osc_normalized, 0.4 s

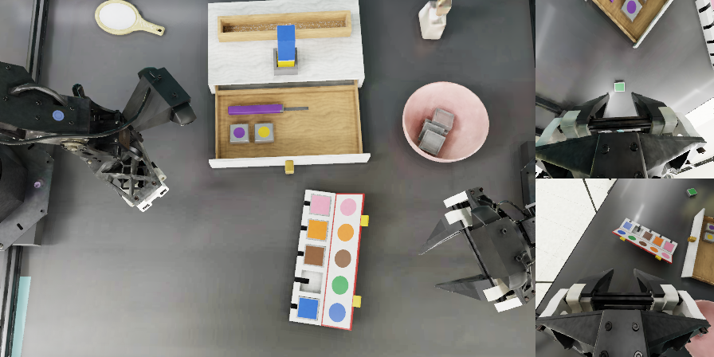R -111 -215 97, -28 66 -70, 92 39 0, 41. L 14 214 90, 0 -3 -100, -74 -68 2, 49. Camera -164 -9 804, 23 4 -97, 3 -100 -4

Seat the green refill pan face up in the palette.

[0.001, -0.001, 0.001, 0.000, 0.000, 0.000, -0.26, -0.011, 0.016, -0.067, -0.005, 0.002, 0.017, -0.53]
